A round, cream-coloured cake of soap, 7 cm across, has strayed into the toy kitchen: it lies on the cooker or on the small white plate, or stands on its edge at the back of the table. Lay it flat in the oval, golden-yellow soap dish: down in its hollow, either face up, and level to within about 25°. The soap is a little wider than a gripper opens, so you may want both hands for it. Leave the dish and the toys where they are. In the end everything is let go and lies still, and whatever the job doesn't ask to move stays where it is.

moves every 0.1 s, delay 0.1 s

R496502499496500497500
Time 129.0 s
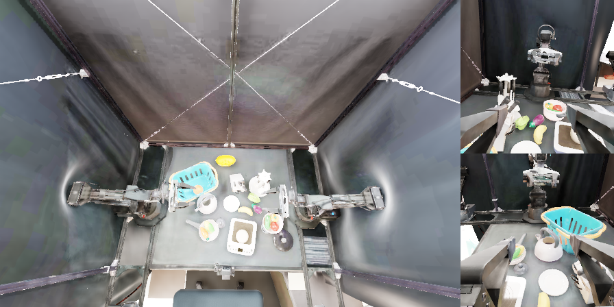C564 R542737305400503503503499600064 L462737310600498502498509600065

R493504498492500495500
R488506495487499491500
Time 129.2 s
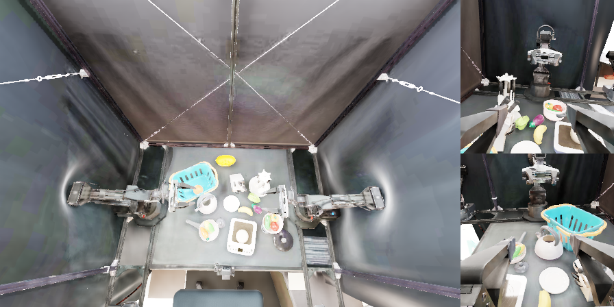C564 R541739306400507503504503600064 L462737310600498502498509600065

R484504493484499489500
R483504492483499488500
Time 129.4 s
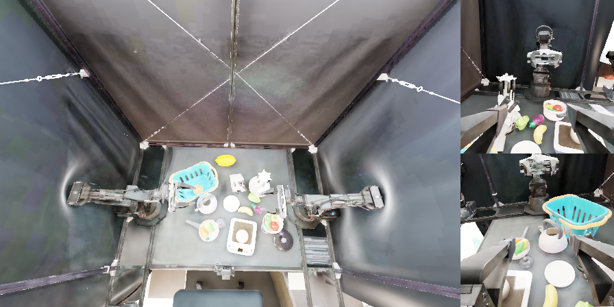C564 R539741305401515502504513599064 L462737310600498502498509600065

R483505491482500488500
R483505491482501488500
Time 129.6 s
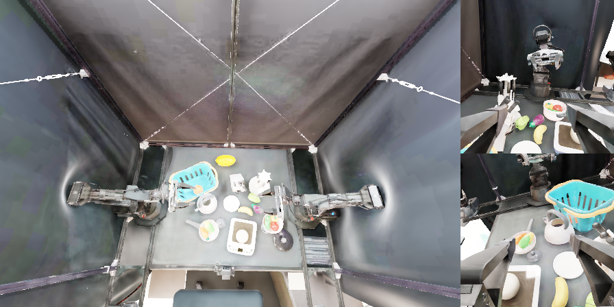C564 R536744304403523501507524597064 L462737310600498502498509600065

R483505491482502488500
R485505490483502487500
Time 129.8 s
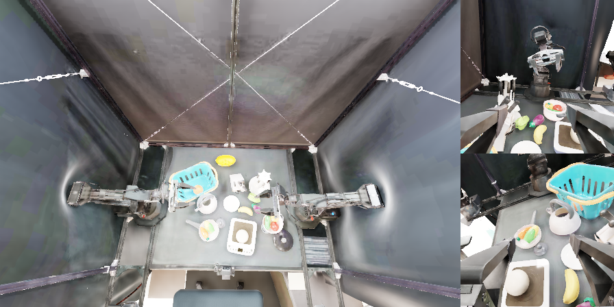C564 R534747303405532499511535593064 L462737310600498502498509600065

R486505490483503487500
R486504489484504488500
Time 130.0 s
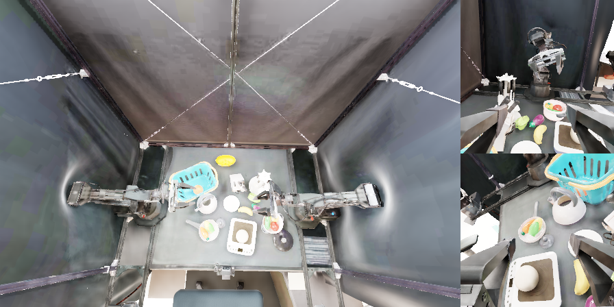C564 R532749302408538498515543589064 L462737310600498502498509600065

R487504489485504489500
R488503489486504489500
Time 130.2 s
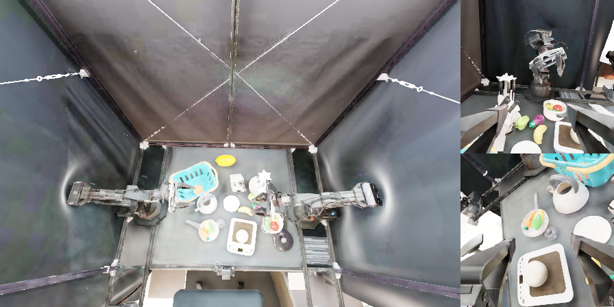C564 R529752300412548496525553581064 L462737310600498502498509600065

R489503490485505489500
R490502489485505490500
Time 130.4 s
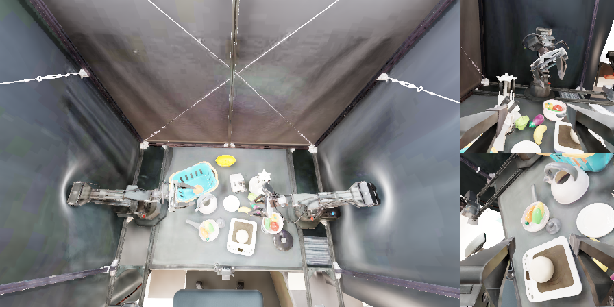C564 R528755299416555494533559574064 L462737310600498502498509600065

R490502487484505490500
R491502486484506490500
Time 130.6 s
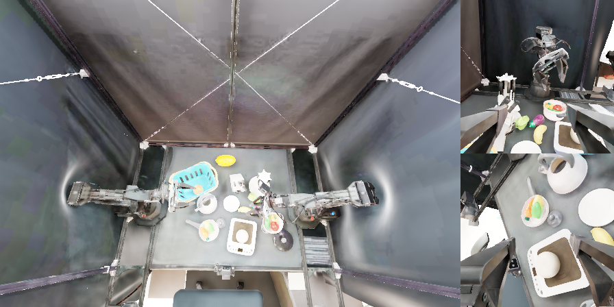C564 R526757298421560492541563566064 L462737310600498502498509600065

R491502486484507489500
R492502485485507489500
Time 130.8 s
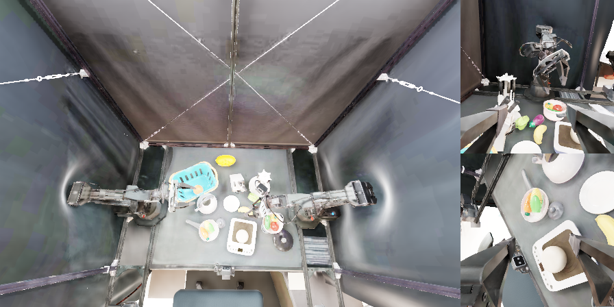C564 R525760296425566489550566556064 L462737310600498502498509600065

R492501485485507489500
R493501485486507489500
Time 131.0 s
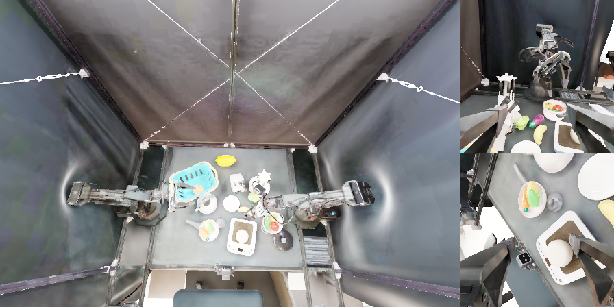C564 R524762294431571487559567545064 L462737310600498502498509600065

R494501484486507489500
R494501484486508488500
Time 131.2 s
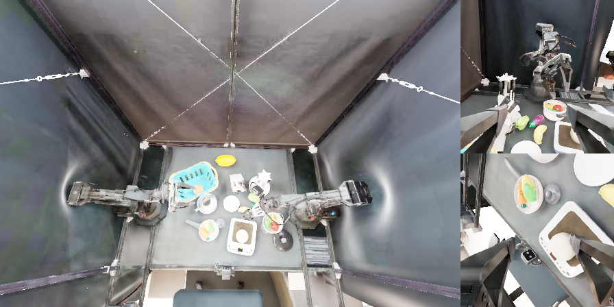C564 R524764291436575484567565535064 L462737310600498502498509600065

R494501483487508488500
R495501482487508488500
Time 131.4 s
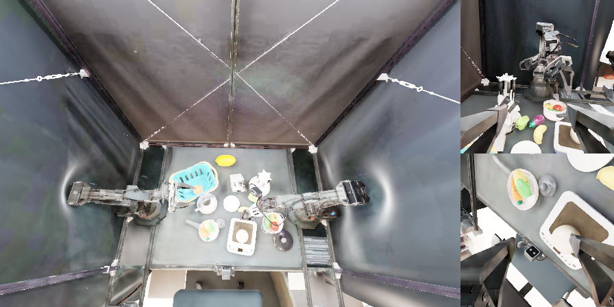C564 R523766289442579481576561525064 L462737310600498502498509600065

R496501482487508488500
R496501482488508487500
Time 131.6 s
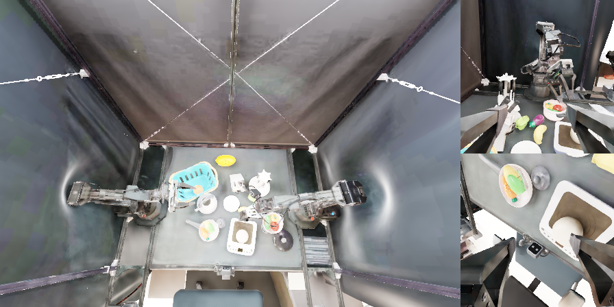C564 R523768286449583478582555514064 L462737310600498502498509600065

R496500482488508487500
R497500481489509487500
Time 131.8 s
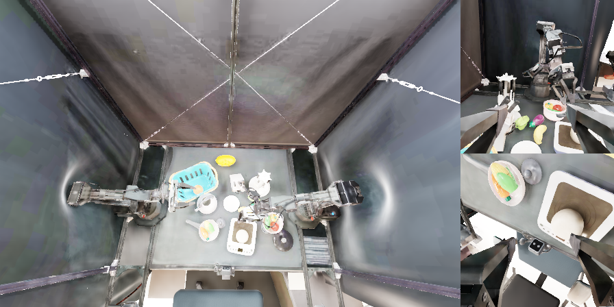C564 R523770284456586474588547505064 L462737310600498502498509600065

R498499481489509487500
R499499480490509487500
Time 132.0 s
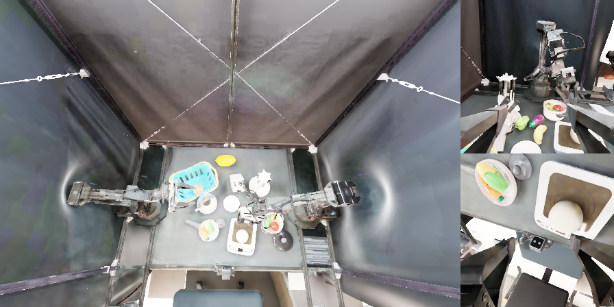C564 R523772281462588471592538495064 L462737310600498502498509600065

R499499480490509486500
R499499480490509486500
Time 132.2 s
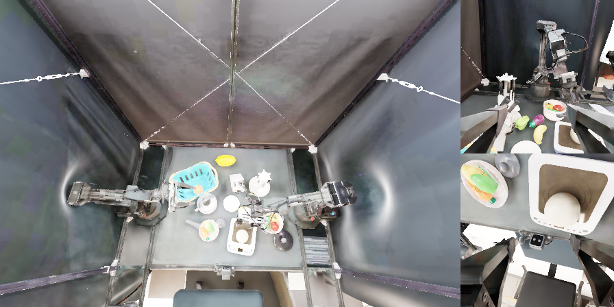C564 R523774278469590468595528486064 L462737310600498502498509600065

R500499480491509485500
R501498480492509485500
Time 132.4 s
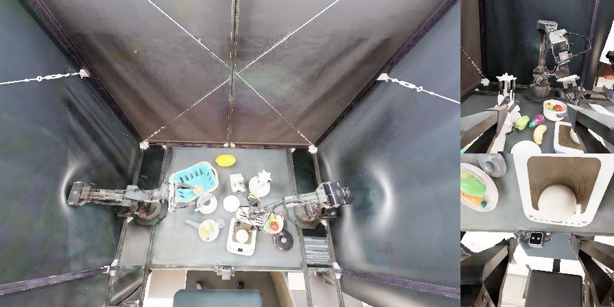C564 R523775275477591465596516477064 L462737310600498502498509600065

R502499480492509485500
R501503484494506490500
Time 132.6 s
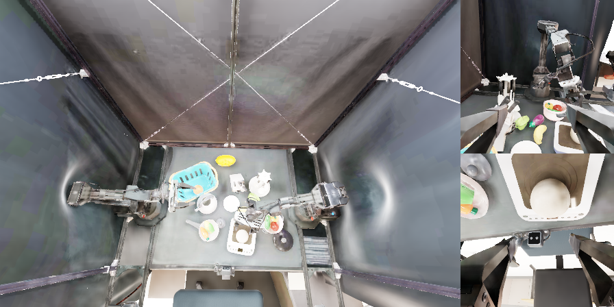C564 R524777272484591462595504470064 L462737310600498502498509600065

R500506488496504494500
R499505491497502497500
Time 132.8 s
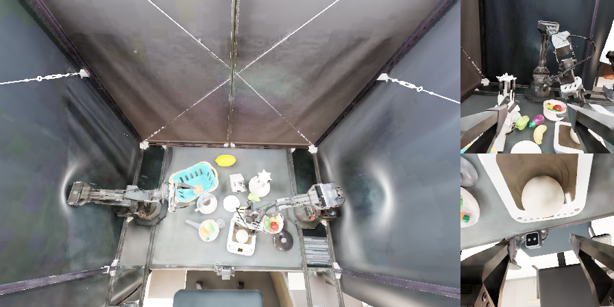C564 R524780270489591460594497467064 L462737310600498502498509600065

R499501493
R499499495
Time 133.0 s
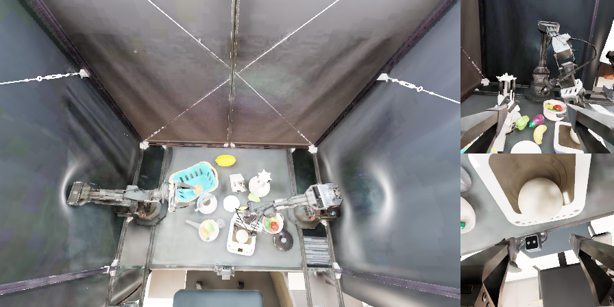C564 R524782269490591459594494465064 L462737310600498502498509600065

R500499495
R501501496
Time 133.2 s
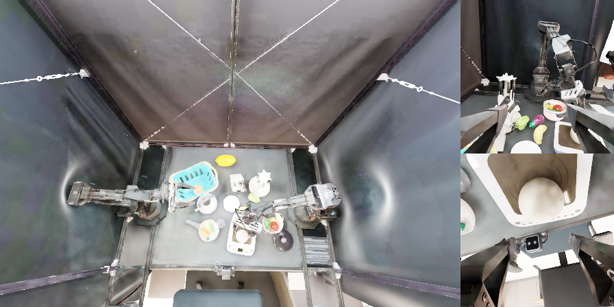C564 R524783269490590459593495465064 L462737310600498502498509600065

R502502497
R503502496
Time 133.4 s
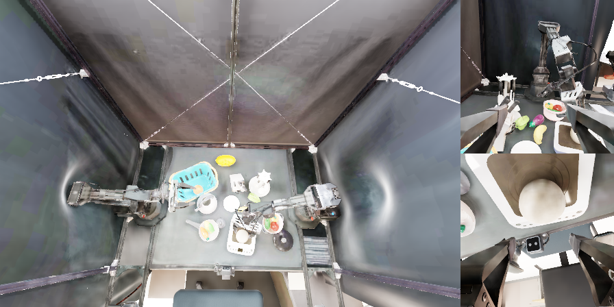C564 R524784269489590459593494464064 L462737310600498502498509600065

R502502497
R502499497
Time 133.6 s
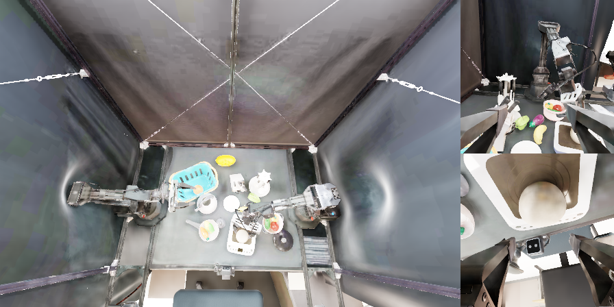C564 R524786269489590459593494464064 L462737310600498502498509600065

R502496497
R502494496
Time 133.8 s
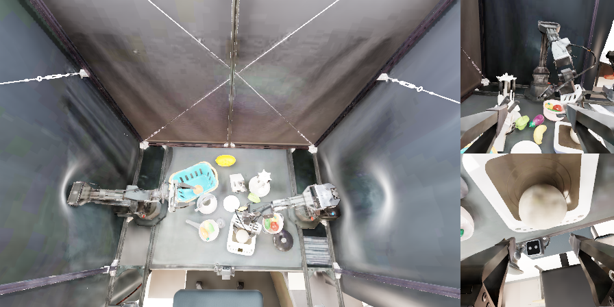C564 R524786269489590459593494464064 L462737310600498502498509600065

R502494497
R502494496
R502493497
R502493497
R502493497
R502493497
R502493497
R502493497
R502493497
R501493497
R502493497
R501493497
R502493497
R502494497
R502493497
R502494497
R502493497
R502493496
R502493497
R502493497
R502493497
R502493497
R502493497
R502501495500498502500
R502508493501497503500
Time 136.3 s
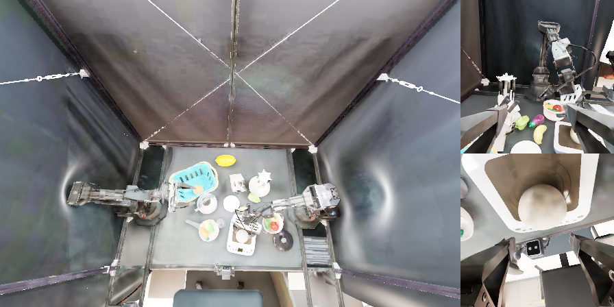C564 R524787269489590459593495465064 L462737310600498502498509600065

R501514493500498503500
R501517494
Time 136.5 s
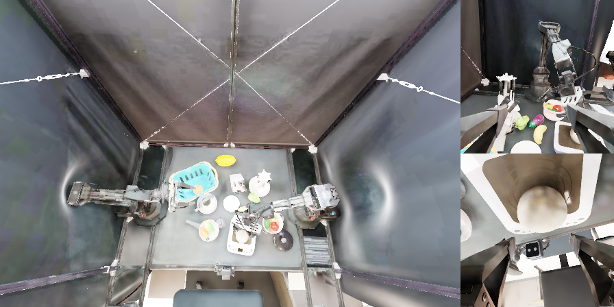C564 R524790268489590459594496465064 L462737310600498502498509600065

R501510497
R501507497
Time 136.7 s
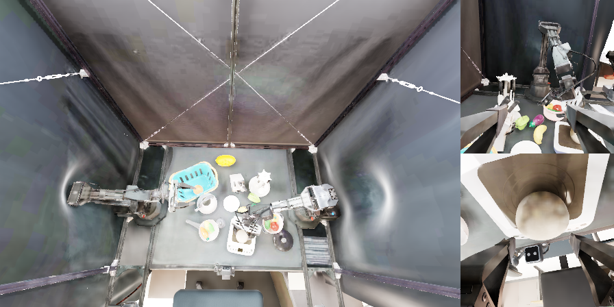C564 R524793268488590459594496465064 L462737310600498502498509600065

R500507498
R501508497
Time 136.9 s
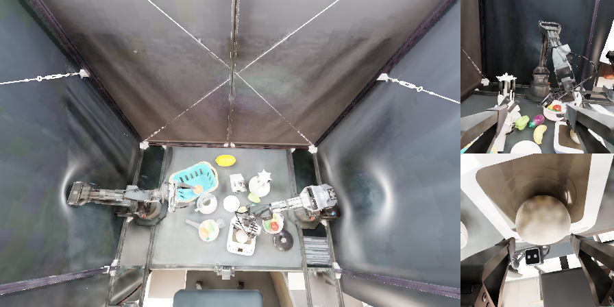C564 R524795268488590459594496465064 L462737310600498502498509600065

R501507497
R501504497
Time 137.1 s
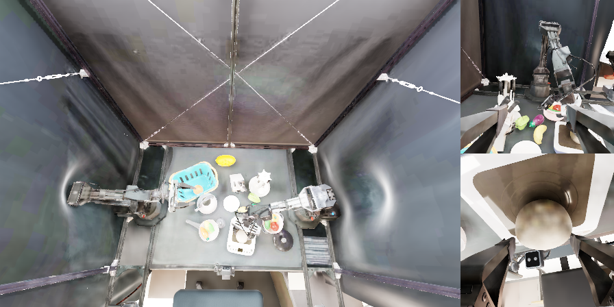C564 R524796267488590458594496465064 L462737310600498502498509600065

R501503498
R500504499
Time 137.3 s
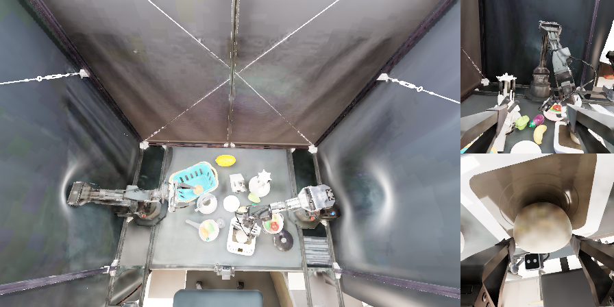C564 R524798267488590458594496465064 L462737310600498502498509600065

R501504500
R501505500
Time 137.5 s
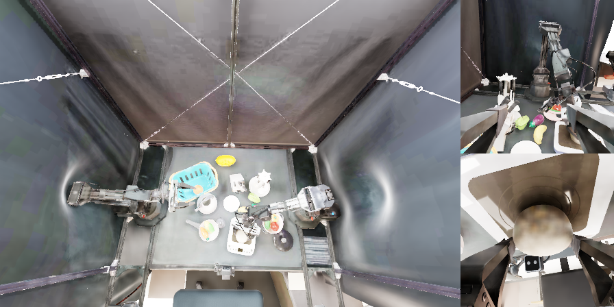C564 R524798267488590458594496465065 L462737310600498502498509600065

R501505500
R501503500
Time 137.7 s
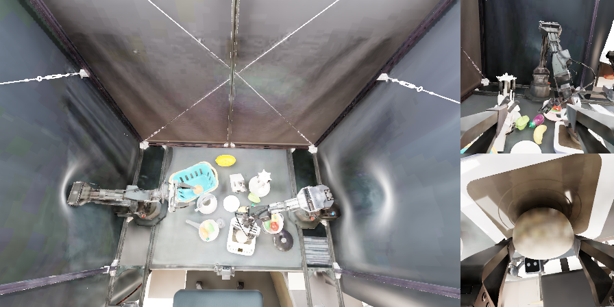C564 R524800267488590458594496465065 L462737310600498502498509600065

hold
hold
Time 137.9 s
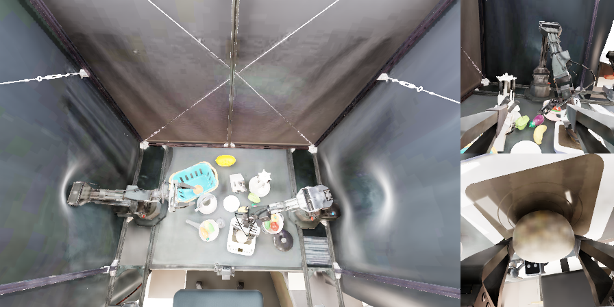C564 R524801267488590458594496465065 L462737310600498502498509600065

R501498499
R501498500
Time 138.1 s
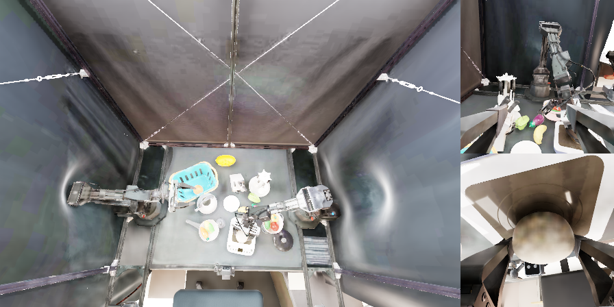C564 R524801267488590458594496465065 L462737310600498502498509600065

R500497499
R500497500
R500497499
R500497499
R500497499
R500497499
R500497499
R500497499
R500497499
R500497499
R500497499
R500497499
R500497499
R500497499
R500497499
R499496499
R499497500
R499497499
R499497499
R499497499
R500497500500499500460
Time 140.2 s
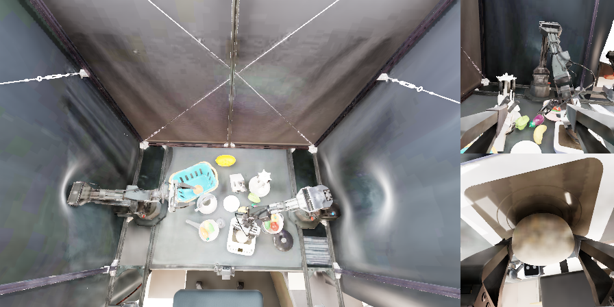C564 R524801267488590458594497466065 L462737310600498502498509600065

R499497499500499500460
R499497499500499501460
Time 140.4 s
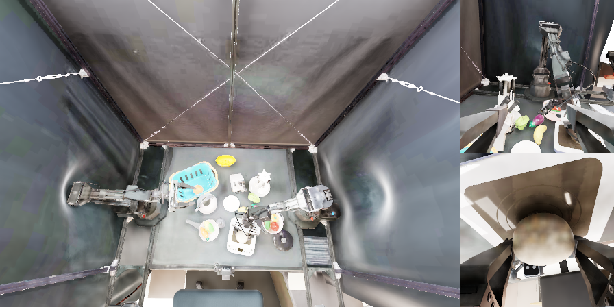C564 R525801267489590458594496466058 L462737310600498502498509600065

R498498500500500501460
R498497499500500501460
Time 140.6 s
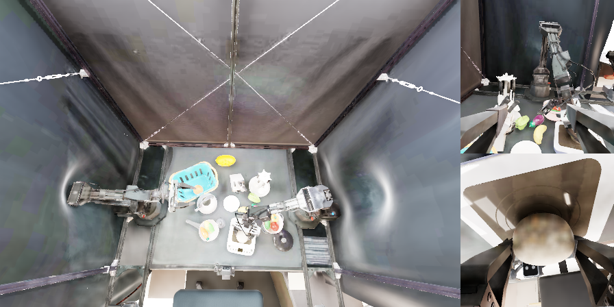C564 R525801267489590458594496466058 L462737310600498502498509600065

R498498499
R498498499
R498487503
R498478506
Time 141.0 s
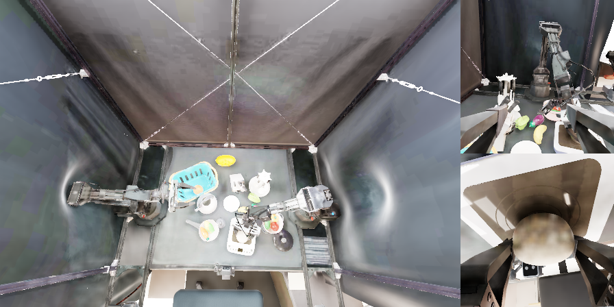C564 R525801267489590459594496467058 L462737310600498502498509600065

R491466512500502503490
R485459516499504505490
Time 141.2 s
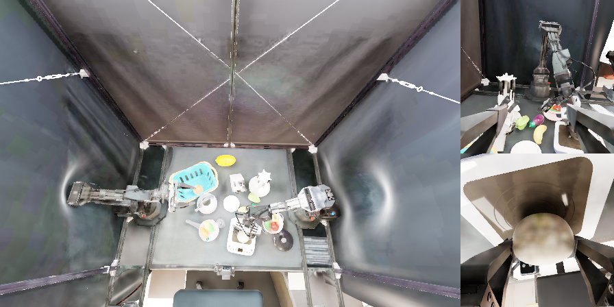C564 R525796268490591459595496468061 L462737310600498502498509600065

R484463517499505506460
R480464517499506507460
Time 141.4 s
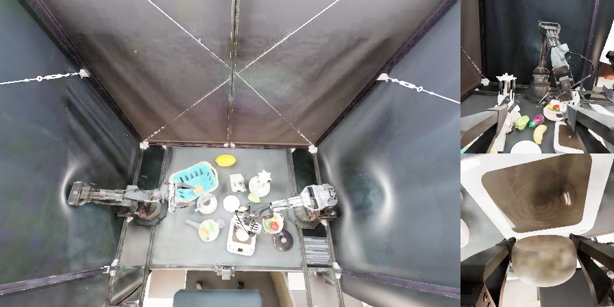C564 R523790271486590459594499467049 L462737310600498502498509600065

R475464518499506509460
R471462519499507510460
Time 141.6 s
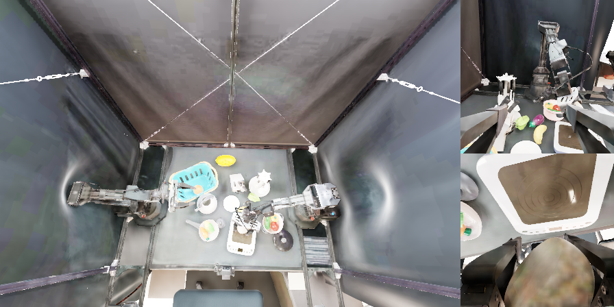C564 R520785273482589459593502464042 L462737310600498502498509600065

R478472514499505507460
R478472514499506507474
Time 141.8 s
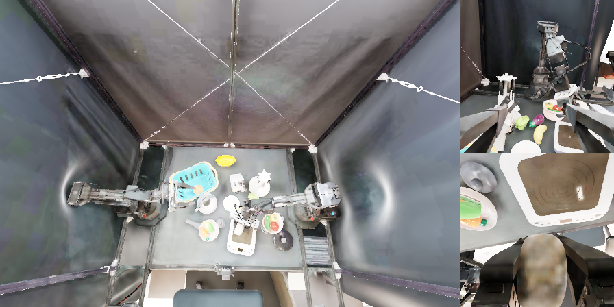C564 R517782275478589459592505462026 L462737310600498502498509600065

R476468516499507509477
R471462519499507511477
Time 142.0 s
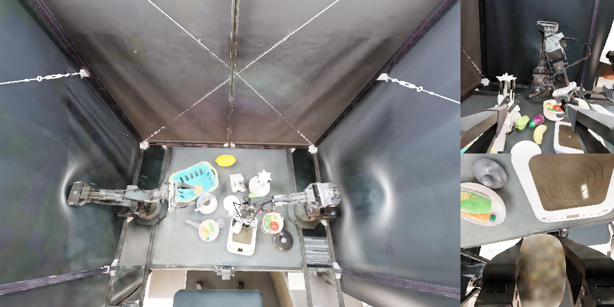C564 R514777277473587459591509459024 L462737310600498502498509600065

R478471516499506508477
R478471517499506508490
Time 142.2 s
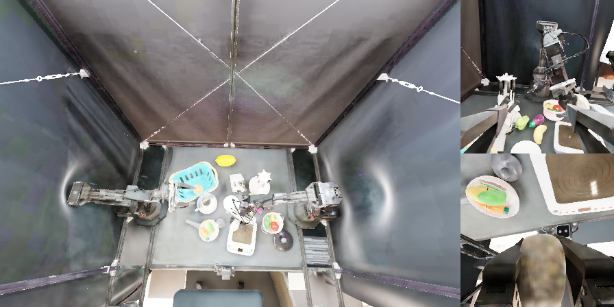C564 R510773280468586460589513456024 L462737310600498502498509600065

R476468519499507509490
R472463523499509510490
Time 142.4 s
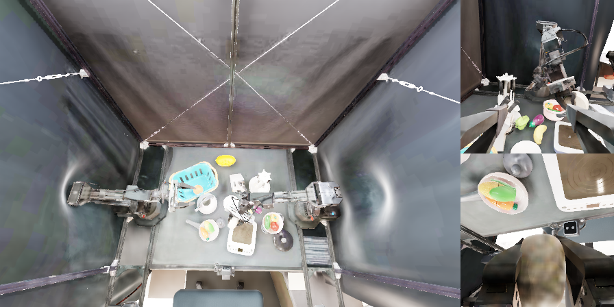C564 R507770282464585461587516454024 L462737310600498502498509600065

R479471519499507508490
R480472521499507507490
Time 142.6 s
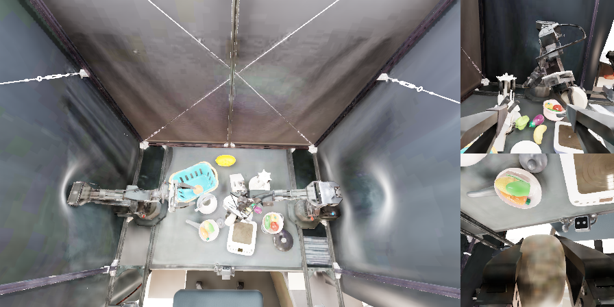C564 R503765285459583462585519450024 L462737310600498502498509600065

R478470524499508508490
R474467530499510508490
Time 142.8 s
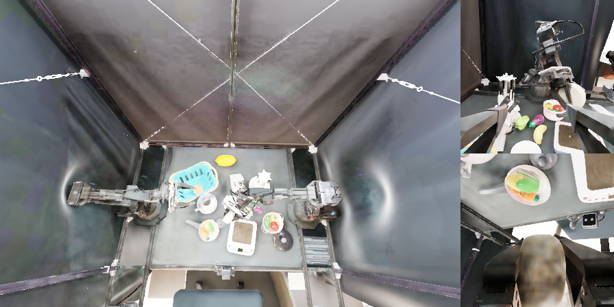C564 R500762288455581463582522448024 L462737310600498502498509600065

R481475524499508506490
R481479525500508505490
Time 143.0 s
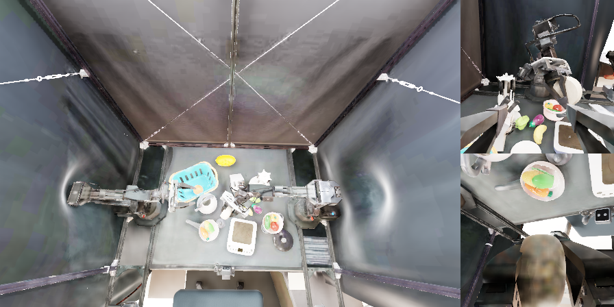C564 R497757293450579465579525443024 L462737310600498502498509600065

R480479529499509505490
R478476534499510506490
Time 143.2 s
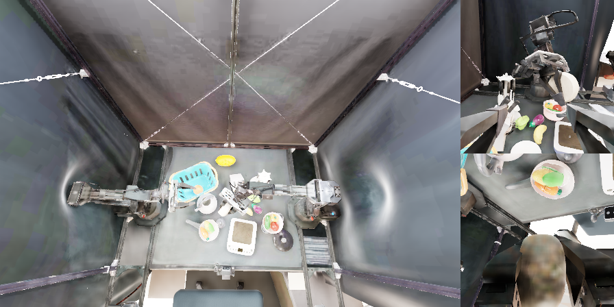C564 R494754296447578467576526440024 L462737310600498502498509600065

R483483528499508504490
R485485529499509504490 L498493504502498499486
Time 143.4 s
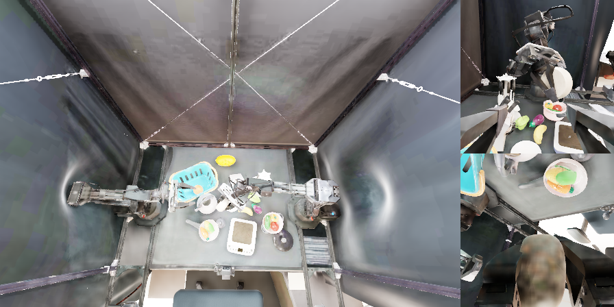C564 R491751302443577470572528436024 L462737310600498502498509600065

R483486533499510503490 L496486509504497498486
R481484541499512504490 L495480512505496497492
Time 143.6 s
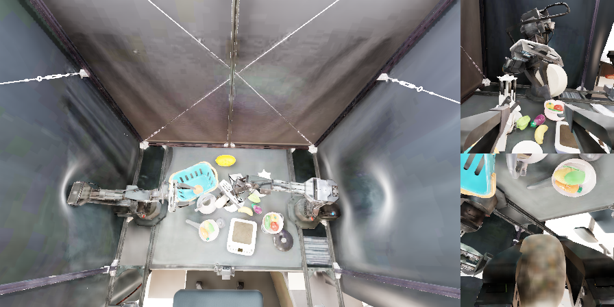C564 R489750305441576472569528433024 L461736310600498503497507600052

R485487532499509503490 L497481510503496497500
R488491533499510502490 L499481514505494499487
